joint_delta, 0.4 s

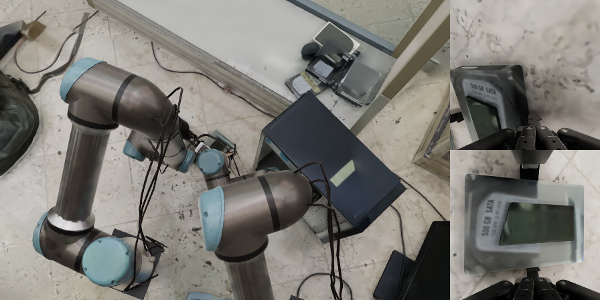R joints 126 -39 113 -175 -102 145, 433 128 26, 28 -6 -96, 90 -34 29, 0. L joints 86 -37 126 -188 -121 19, 479 248 20, 10 -51 -85, 44 79 -42, 0. Camera 69 1 1436, 28 10 -96, 34 -94 0

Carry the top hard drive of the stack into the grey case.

R501467506519504499500 L497462513527496499501
